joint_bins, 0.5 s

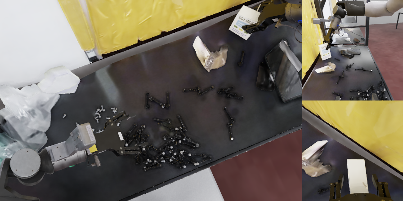R joints 25 60 -20 -75 17 40 55, 510 -419 93, 45 28 -85, 58 -81 4, 62. L joints -3 42 23 -110 -22 11 -63, 314 16 159, 2 -94 -34, -100 -1 -3, 70. Camera 170 34 965, 24 -10 -97, -37 -93 0

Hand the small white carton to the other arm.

127 128 128 128 128 129 127 181 128 128 128 128 128 128 128 255
